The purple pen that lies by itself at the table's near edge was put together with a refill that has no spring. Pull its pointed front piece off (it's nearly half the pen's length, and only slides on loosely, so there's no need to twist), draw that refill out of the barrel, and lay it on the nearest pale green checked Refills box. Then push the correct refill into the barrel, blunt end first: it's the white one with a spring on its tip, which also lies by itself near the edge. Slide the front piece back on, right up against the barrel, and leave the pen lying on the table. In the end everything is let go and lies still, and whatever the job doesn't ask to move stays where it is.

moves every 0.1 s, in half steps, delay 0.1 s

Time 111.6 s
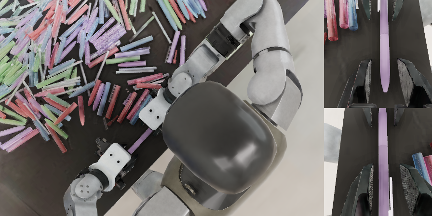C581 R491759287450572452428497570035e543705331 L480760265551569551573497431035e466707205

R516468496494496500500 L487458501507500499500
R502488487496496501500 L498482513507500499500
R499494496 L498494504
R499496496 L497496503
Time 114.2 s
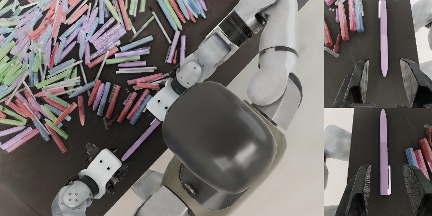C581 R493755286451571449427499569035e547700333 L479755266552566554572499431036e465700203

hold
hold
hold
hold
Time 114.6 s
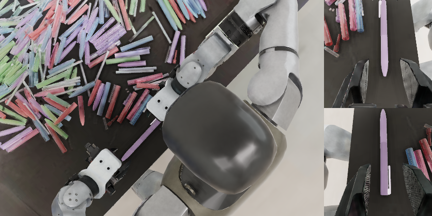C581 R493755286451571449427499569035e547700333 L479755266552566554572499431036e465700203

done
